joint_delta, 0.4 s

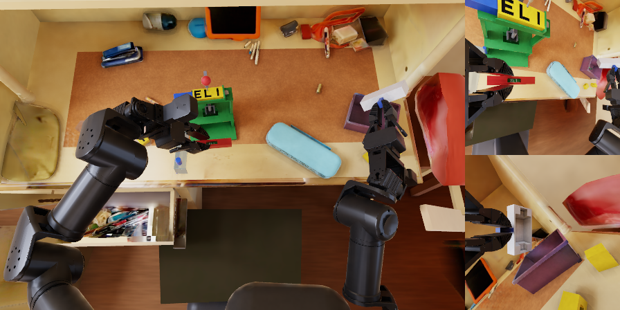R joints -3 -1 -4 -121 -124 -33 -28, 567 -344 146, 96 -20 -22, -2 70 -72, 10. L joints -48 44 -39 -107 4 50 -79, 484 127 124, 4 -60 -80, -100 -7 0, 19. Camera 150 58 974, 33 -1 -94, -2 -100 0

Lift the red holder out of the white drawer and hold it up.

R498503463469317427569490 L500500500500500500500481
